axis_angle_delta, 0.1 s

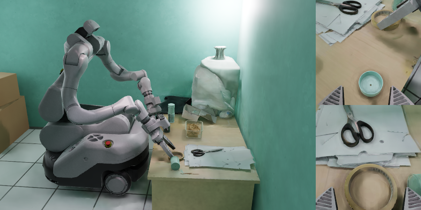R 518 -224 34, 62 1 -79, 1 -100 0, 104. L 431 8 65, 39 -52 -76, -80 -60 0, 69. Camera 584 -1770 887, -9 93 -34, 100 10 0

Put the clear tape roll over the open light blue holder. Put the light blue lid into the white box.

right position: 0.8 -0.1 -0.5; rotation: -0.38 -0.90 -0.19 0.5; gripper: 10.5
left position: 0.4 -1.4 -1.5; rotation: -0.63 -0.76 -0.16 0.4; gripper: 7.1
